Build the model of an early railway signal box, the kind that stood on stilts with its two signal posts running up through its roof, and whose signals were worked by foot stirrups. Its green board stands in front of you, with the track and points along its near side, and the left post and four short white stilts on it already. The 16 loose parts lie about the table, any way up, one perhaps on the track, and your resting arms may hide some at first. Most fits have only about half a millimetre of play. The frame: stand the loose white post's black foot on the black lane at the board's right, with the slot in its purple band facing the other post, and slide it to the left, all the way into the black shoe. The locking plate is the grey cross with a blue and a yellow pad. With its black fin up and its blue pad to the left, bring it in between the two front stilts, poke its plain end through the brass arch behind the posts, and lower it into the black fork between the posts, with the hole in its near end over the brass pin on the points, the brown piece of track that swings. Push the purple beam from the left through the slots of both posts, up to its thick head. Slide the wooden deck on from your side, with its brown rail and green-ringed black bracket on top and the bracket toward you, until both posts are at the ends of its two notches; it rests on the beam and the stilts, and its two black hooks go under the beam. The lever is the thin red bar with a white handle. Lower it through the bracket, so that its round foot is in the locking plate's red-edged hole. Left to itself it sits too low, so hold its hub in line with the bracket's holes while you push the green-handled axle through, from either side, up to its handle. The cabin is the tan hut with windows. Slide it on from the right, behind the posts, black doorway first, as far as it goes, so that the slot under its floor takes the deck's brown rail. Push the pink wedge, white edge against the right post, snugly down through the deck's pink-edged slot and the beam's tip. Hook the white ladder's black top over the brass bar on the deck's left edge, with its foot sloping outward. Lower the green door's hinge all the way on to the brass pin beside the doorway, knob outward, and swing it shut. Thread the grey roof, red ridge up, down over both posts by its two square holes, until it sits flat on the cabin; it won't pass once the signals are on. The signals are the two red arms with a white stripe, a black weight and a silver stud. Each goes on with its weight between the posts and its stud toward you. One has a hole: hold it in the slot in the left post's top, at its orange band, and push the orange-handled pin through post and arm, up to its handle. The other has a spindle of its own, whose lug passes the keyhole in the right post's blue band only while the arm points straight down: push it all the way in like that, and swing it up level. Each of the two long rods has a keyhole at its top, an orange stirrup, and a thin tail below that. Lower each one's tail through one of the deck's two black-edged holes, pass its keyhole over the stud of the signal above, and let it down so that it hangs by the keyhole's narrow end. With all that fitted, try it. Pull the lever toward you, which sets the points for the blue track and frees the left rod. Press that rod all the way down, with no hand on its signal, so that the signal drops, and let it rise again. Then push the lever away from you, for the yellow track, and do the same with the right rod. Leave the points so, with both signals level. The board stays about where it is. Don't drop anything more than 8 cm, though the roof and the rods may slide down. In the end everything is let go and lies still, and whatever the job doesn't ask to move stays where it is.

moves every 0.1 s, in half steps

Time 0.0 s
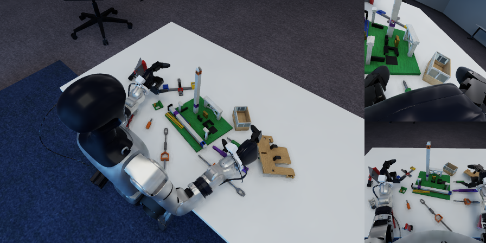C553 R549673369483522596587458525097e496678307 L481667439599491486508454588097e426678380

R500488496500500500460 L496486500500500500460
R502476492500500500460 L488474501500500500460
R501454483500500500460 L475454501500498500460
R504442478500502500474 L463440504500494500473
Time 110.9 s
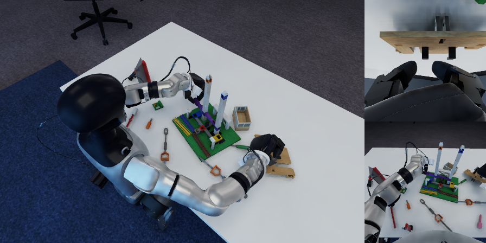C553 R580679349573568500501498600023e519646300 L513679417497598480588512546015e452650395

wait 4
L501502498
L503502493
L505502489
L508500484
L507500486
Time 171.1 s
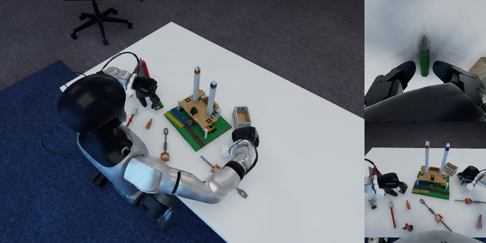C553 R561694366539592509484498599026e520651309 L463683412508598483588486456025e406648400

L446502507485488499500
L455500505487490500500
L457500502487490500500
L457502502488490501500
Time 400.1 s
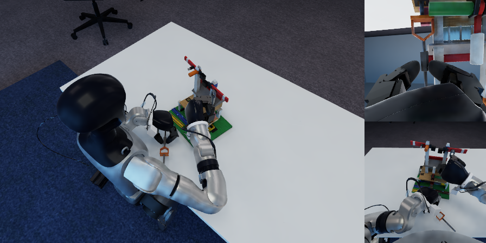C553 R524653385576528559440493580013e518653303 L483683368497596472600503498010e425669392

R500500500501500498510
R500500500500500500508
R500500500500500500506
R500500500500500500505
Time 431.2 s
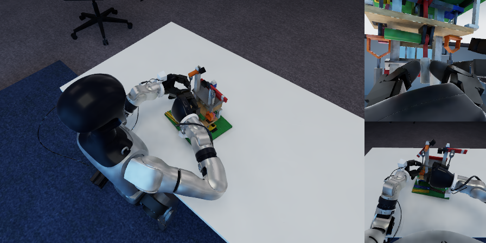C553 R508661395554538576417505556013e519653312 L504663415590508456544497590010e432673386

L498470504499500493500
L498468504502500492500
L498470504504500491500
L501470503504500491500
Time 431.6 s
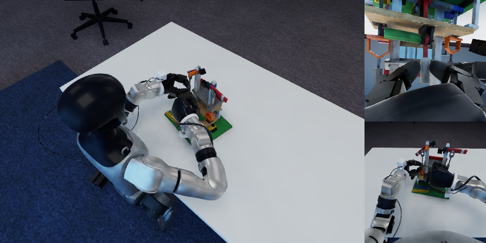C553 R508661395554538576417505556013e519653312 L503662415589508456544499590010e433673386

L501472503504500491500
L501472503504500491500
L501474503504500491500
L501474503504500491500
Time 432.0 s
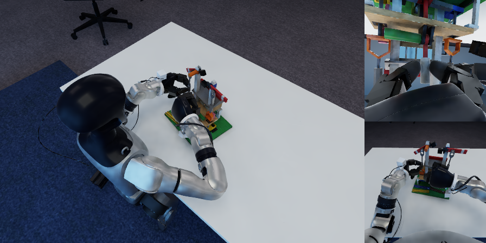C553 R508661395554538576417505556013e519653312 L503661416590508457544499590010e433673386

L500478500504502491500
L500482500503502493500
L501488498
L501494498
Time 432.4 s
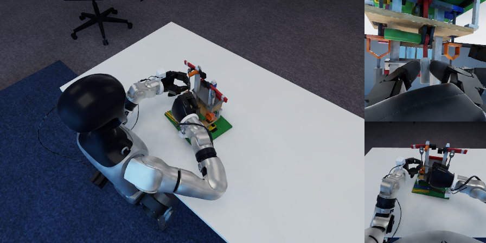C553 R508661395554538576417505556013e519653312 L503659416590506457544496590010e433673387

L501496498
hold
L501500498500500500520
L501500498500500500520
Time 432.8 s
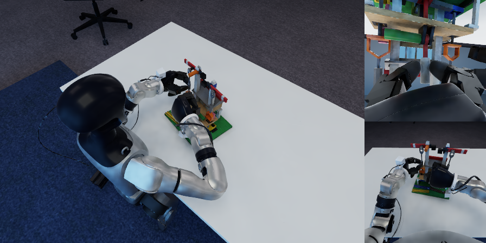C553 R508661395554538576417505556013e519653312 L503659416590505456544495590013e433673387

L501500498500500500513
L500504500499500502510
L500504500499500502508
L500504500499500502506
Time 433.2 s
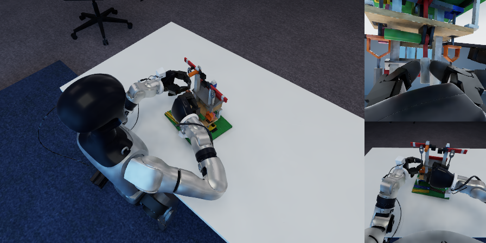C553 R508661395554538576417505556012e519653312 L503658416590505456544495590019e433672387

L500504500499500502505
L501504498499500502505
L500502500499500502505
L500502500500500500505
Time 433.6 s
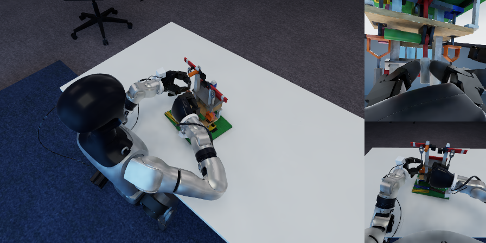C553 R508661395554538576417505556012e519653312 L503659416590506456544496590019e433672387

L500502500500500500505
L500500500500500500505
L500502500500500500505
L500502500500500500505
L487500505500500500505
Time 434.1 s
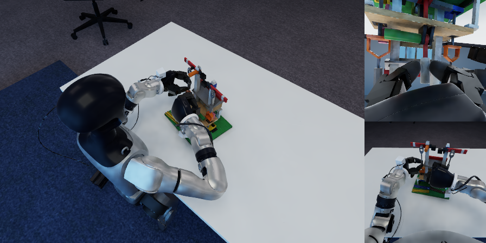C553 R508661395554538576417505556012e519653312 L503659416590506456544495590020e433673387

L472500511500498500500
R501500503495502506500 L453494520503494499500
R503498504490502511500 L440490523504492500500
R505498504489502515500 L428484526509486500500
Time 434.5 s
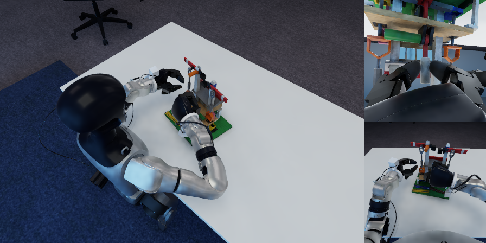C553 R508661395553542574418503557012e520652313 L495658420592508461540494591020e427673387

R505498504489500515500 L424478526512480499500
R505498503491500514500 L423476523512478499500
R505498504491500514500 L422476525513476500500
R506498505490500511500 L421476527513474500500
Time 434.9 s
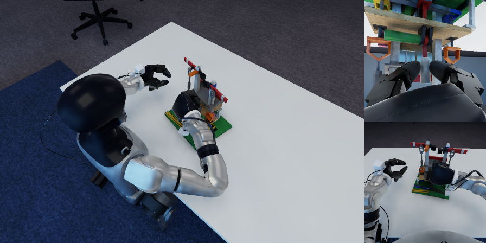C553 R509661395549550571418500557012e520651314 L481655423596510473528487595020e419674386

R506498505490500511500 L418476528513474500500
R506498505490500513500 L418476528515472501500
R508498506491500514500 L418476528515472501500
R508500506491500514500 L419476526515472501500
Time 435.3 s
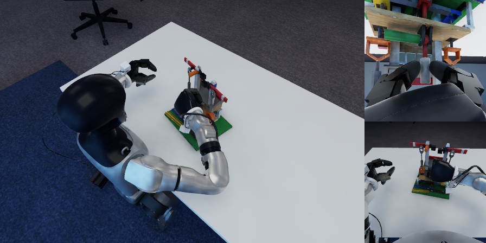C553 R510661396545557569418497557012e521649315 L467651428599512489513479597020e412674383

R509500504492500512500 L421478527515474501500
R507500503491500509500 L428480521513476502500
R507500503492502507500 L438480519511480501500
R507500503495502506500 L448484515511482501500
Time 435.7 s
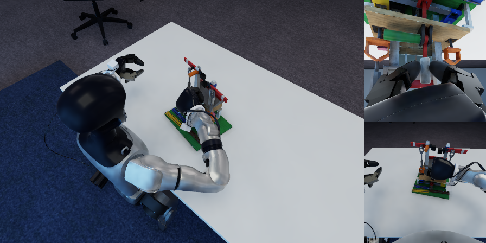C553 R511661397542562566418495557012e521648316 L456647431599512503500472596020e407674381

R507500503496502505500 L457490515508486502500
R505500503496500505500 L465492512508488502500
R505500503496500505500 L470492512505490503500
R505500503496500505500 L472496511505490503500
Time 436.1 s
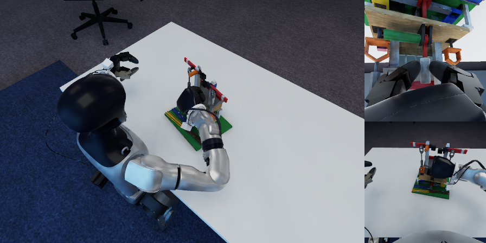C553 R511661397540564565418494557012e521648317 L451646433599512508496469595020e405674380

R505500503 L473496509503490504500
R504500502496502503500 L473498509503490504500e477492493
R504500502496502503500 L474498508503490504500e477490493
R504500502496502505500 L480498506504494502500
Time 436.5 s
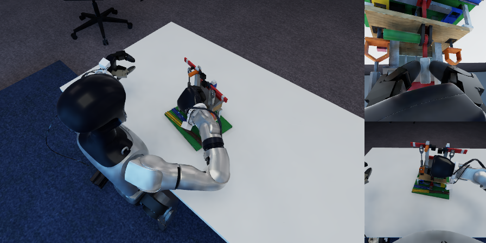C553 R511661397539566564418493557012e521647318 L448645433598513513492467594020e403673379

R504500502 L486498507
L488500506
L491502505
L491502505
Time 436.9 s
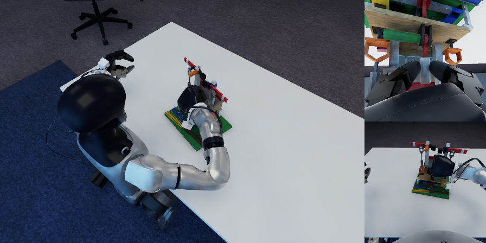C553 R511661397539567564418493557012e521647318 L447645434598512513491466594020e402673379

L492502503
L492502503
L495502502
L497502501
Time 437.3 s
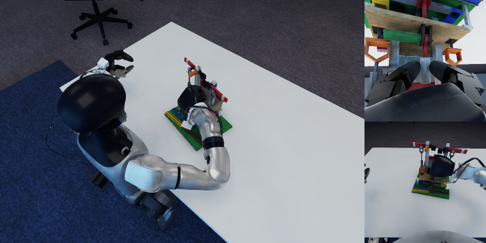C553 R511661397539567563418493557012e521647318 L446645434598513514491466594020e402672379

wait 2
R502500501
R504500502
R504500502
R504500502
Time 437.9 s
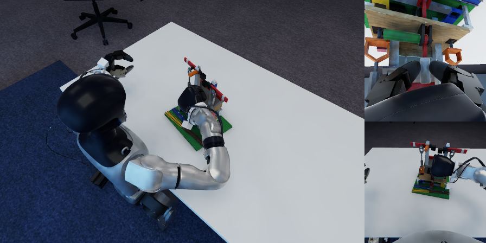C553 R512661398538567563418493557012e521647318 L446645434598513515491466594020e401672379

R504500502
hold
hold
hold
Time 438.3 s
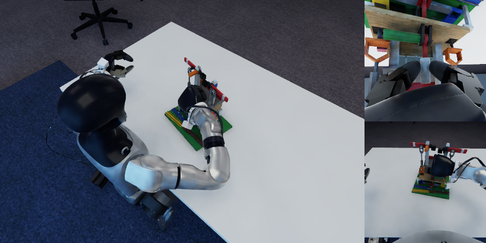C553 R512661398538567563418493557012e521647318 L446645434598513515491466594020e401672379

R502500501501500498520
R502500501501500498520
R502500501501500498513
R500498500502498501509
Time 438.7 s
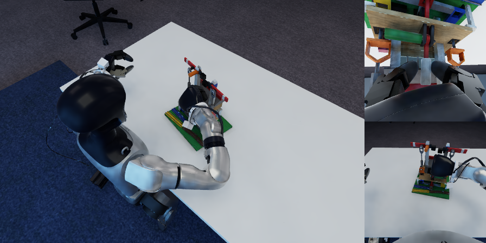C553 R513661398539567563419493558020e521647318 L446645434598513515491466594020e401672379

R500496500502498501507
R500498500502500501506
R500498500501500498505
R500498500501500498505
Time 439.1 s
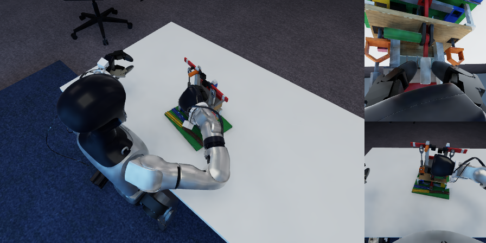C553 R513661398539567563418493557022e521647318 L446645434598513515491466594020e401672379

hold
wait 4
R495492491
R490482484
R482470472
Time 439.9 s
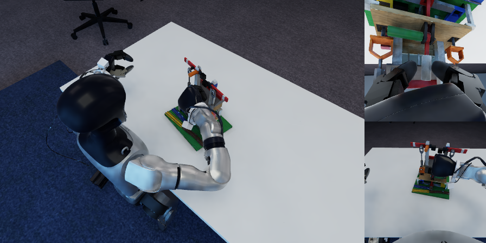C553 R512659396540566563418495558022e521646316 L446645434598513515491466594020e401672379

R480464464504498502500
R492466447515494496500
R507470439525490490500
R506476459522492491500
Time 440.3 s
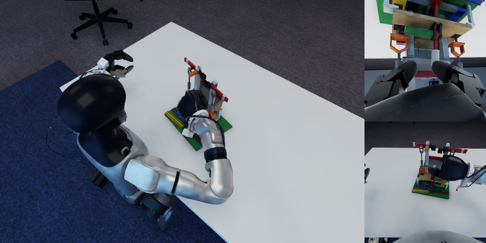C553 R512654387541560569417493555022e521644306 L446645434598513515491466594020e401672379

R510480469526488488500
R518488471528488487500
R521494475522494486500
R518494484522492486500
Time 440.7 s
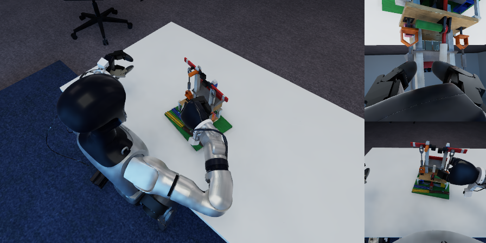C553 R515652382541546579413493549022e519644299 L446645434598513515491466594020e401672379

R521500488520490485500
R529508490518492484500
R523504493513496491500
R518506495511498492500
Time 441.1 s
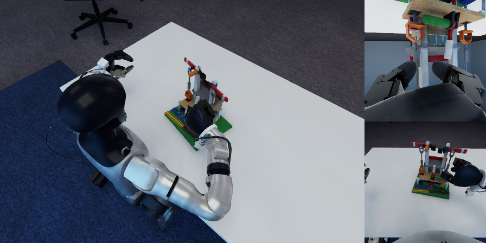C553 R518653380540535585410495544022e519645297 L446645434598513515491466594020e401672379

R515510496510496494500
R519512498511496492500
R519514498511496492500
R518516495509496491500
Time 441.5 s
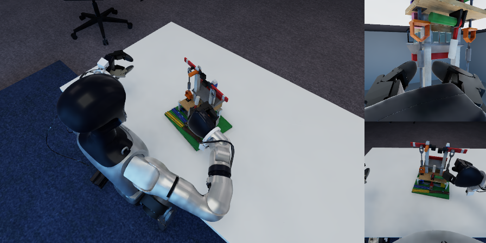C553 R520653380539526589409497541022e518647297 L446645434598513515491466594020e401672379

R515514496507498494500
R508510497
R504508497
R504508497
